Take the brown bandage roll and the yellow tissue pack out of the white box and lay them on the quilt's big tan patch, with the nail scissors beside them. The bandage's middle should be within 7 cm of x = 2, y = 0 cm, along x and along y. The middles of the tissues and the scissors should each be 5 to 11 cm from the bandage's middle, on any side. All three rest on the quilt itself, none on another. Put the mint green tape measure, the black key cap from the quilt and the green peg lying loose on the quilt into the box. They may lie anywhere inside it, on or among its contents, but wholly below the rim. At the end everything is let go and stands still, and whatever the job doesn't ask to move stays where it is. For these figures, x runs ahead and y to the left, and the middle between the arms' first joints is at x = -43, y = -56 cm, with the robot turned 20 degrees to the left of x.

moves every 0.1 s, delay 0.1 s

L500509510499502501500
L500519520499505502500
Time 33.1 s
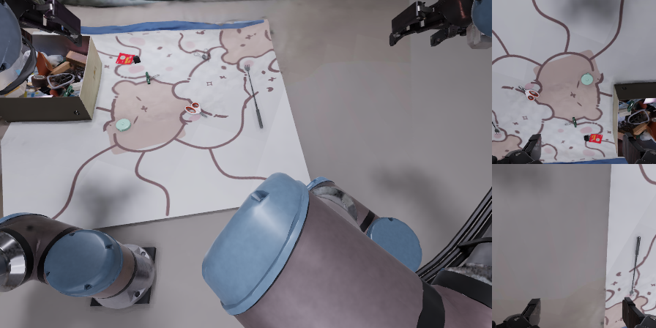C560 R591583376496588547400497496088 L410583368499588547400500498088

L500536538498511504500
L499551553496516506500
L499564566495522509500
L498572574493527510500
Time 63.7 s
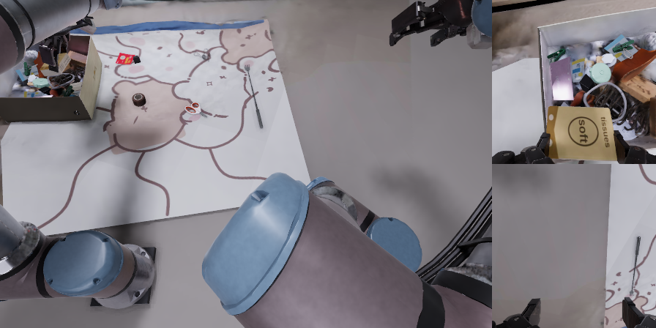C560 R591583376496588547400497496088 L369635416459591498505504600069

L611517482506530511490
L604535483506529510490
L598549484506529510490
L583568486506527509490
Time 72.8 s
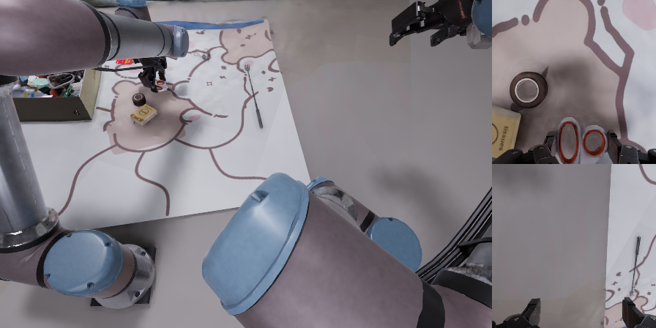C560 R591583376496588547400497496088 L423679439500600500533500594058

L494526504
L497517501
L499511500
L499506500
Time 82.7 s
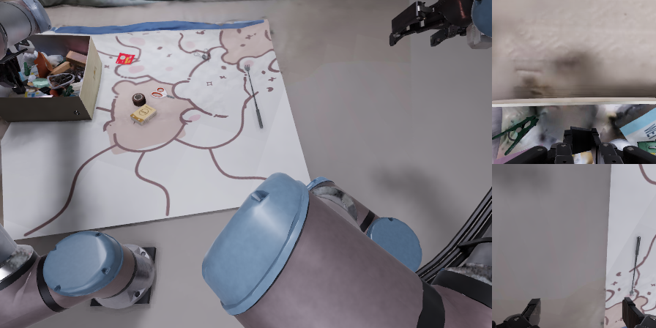C560 R591583376496588547400497496088 L311666421483598497484500599023

L500497501
L500497501
L500497501500500500538
L500498501500501500538
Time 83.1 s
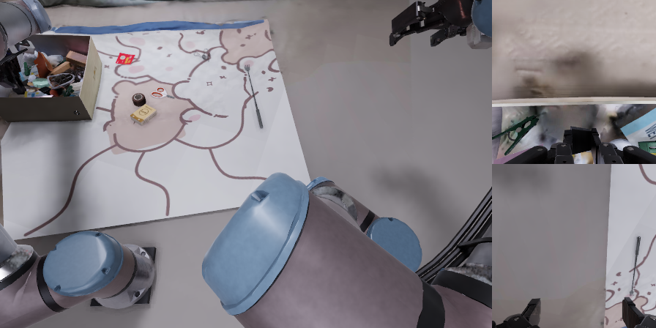C560 R591583376496588547400497496088 L310665421483599497484500599023

L500485500500500500538
L500472500500500500538
L500448500500500500528
L500427500500500500514
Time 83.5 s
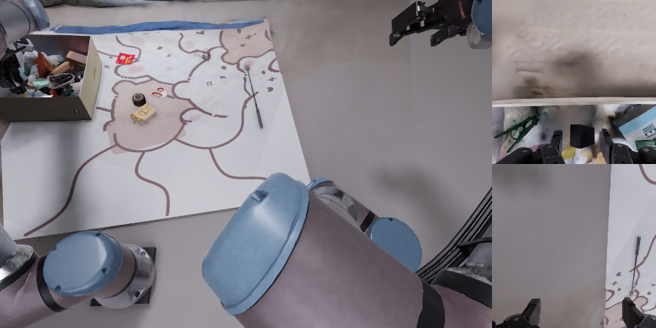C560 R591583376496588547400497496088 L310661421483599497484500599059

L500414500
L501407500
L501416499
L501427499
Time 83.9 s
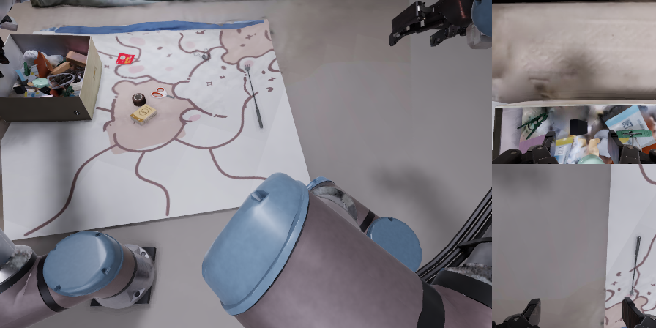C560 R591583376496588547400497496088 L310641421483599497484500599060

L501449499
L501468499
L501482499
L500491500
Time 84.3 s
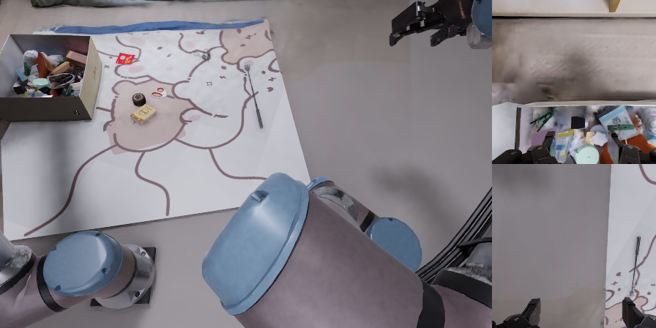C560 R591583376496588547400497496088 L310630421483599497484500599060

L500495500
L500498500
hold
hold
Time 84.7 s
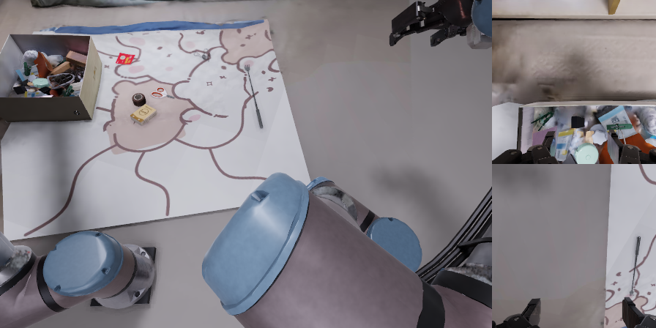C560 R591583376496588547400497496088 L310628421483599497484500599060

hold
hold
hold
hold
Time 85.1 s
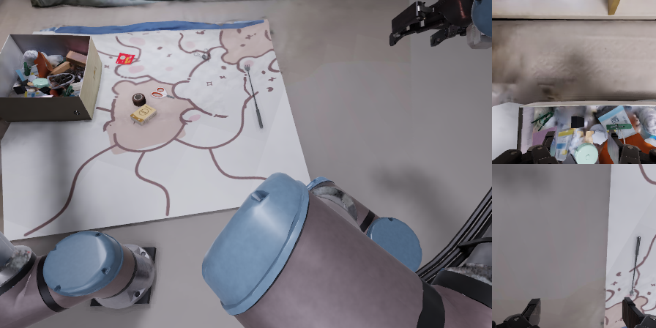C560 R591583376496588547400497496088 L310628421483599497484500599060

hold
hold
hold
hold
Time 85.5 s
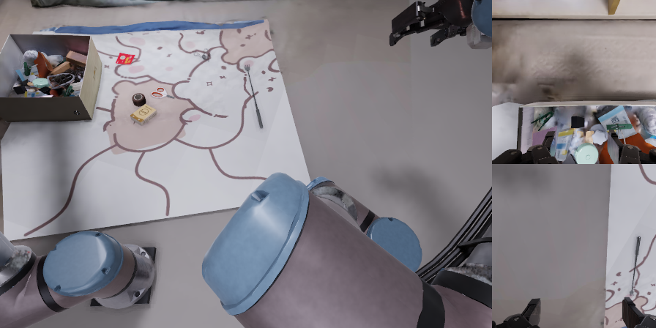C560 R591583376496588547400497496088 L310628421483599497484500599060

hold
hold
hold
hold
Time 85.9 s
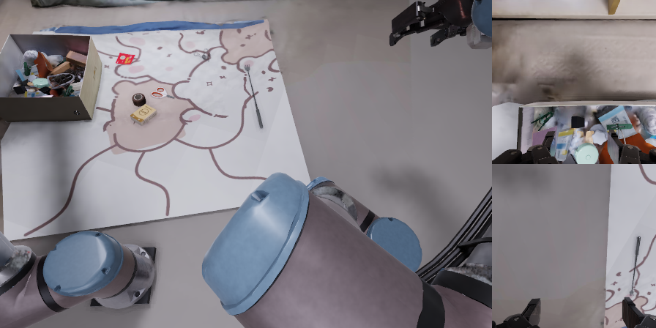C560 R591583376496588547400497496088 L310629421483599497484500599060

done
